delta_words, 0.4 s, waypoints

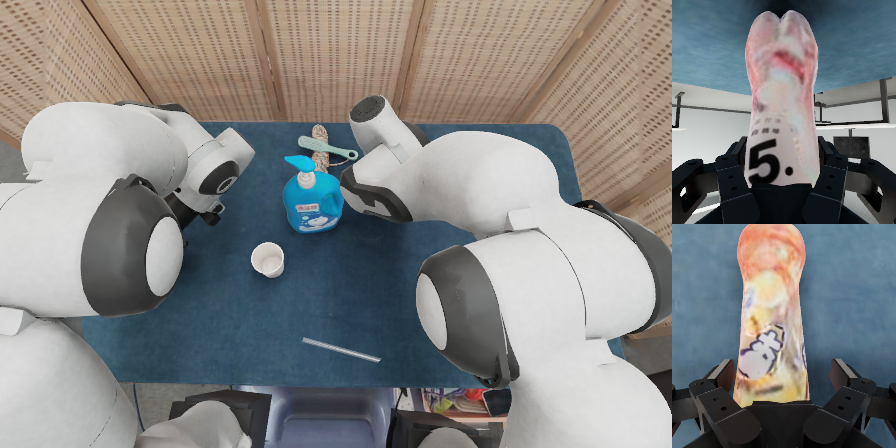R 178 835 423, 36 93 -5, -8 -2 -100, 85. L -419 756 242, -70 36 -62, 66 0 -75, 56. Camera 881, 1 93 37, 100 -1 0

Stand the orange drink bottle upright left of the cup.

R right 1 down 10 away 8 tipaway 1 close 54 L tipaway 0 close 40
